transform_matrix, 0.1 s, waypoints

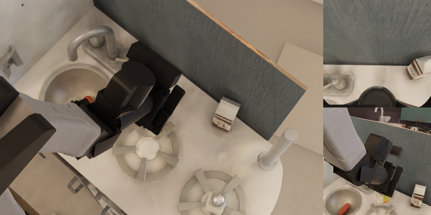R 348 -21 98, 75 0 -66, 0 -100 0, 61. Camera 96 -246 1054, 25 20 -95, 63 -78 0
matrix: 0.663 0.000 0.749 0.348 -0.003 -1.000 0.002 -0.021 0.749 -0.003 -0.663 0.098; gripper: 0.061

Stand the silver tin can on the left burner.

matrix: 0.640 -0.162 0.751 0.294 -0.110 -0.987 -0.119 -0.046 0.761 -0.007 -0.649 0.099; gripper: 0.054
